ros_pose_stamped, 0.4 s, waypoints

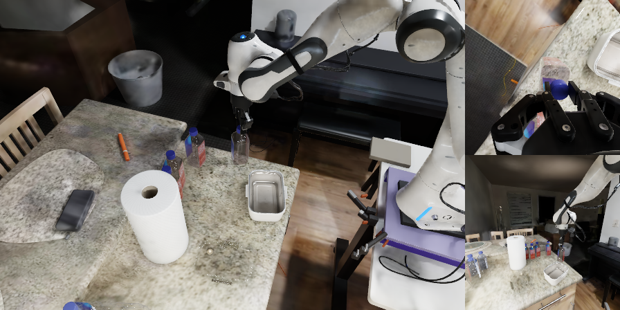R 621 -93 174, -1 1 -100, -58 82 1, 33. Camera 430 726 958, 18 -65 -74, -96 -27 1
pose: {position: {x: 0.6210, y: -0.0928, z: 0.1739}, orientation: {x: 0.302, y: -0.953, z: -0.006, w: 0.006}}
gripper: {position: 0.0332}

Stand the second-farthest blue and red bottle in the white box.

pose: {position: {x: 0.5826, y: -0.0402, z: 0.2698}, orientation: {x: 0.255, y: -0.967, z: -0.003, w: 0.000}}
gripper: {position: 0.0001}
